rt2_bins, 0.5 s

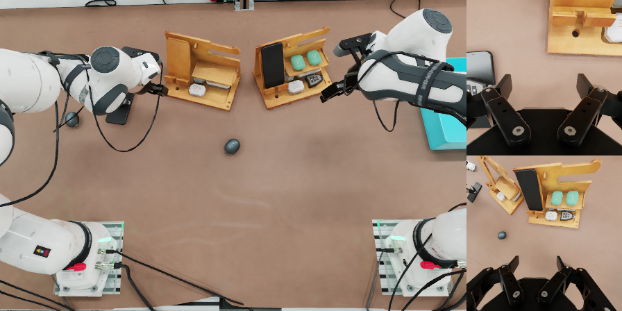R 416 -258 217, 8 32 -95, 41 -87 -26, 88. L 517 338 98, 30 -4 -95, -24 -97 -4, 83. Camera -48 26 1045, 32 2 -95, -1 -100 -3

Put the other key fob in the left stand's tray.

0 128 128 128 128 128 128 0 132 215 108 129 152 137 14
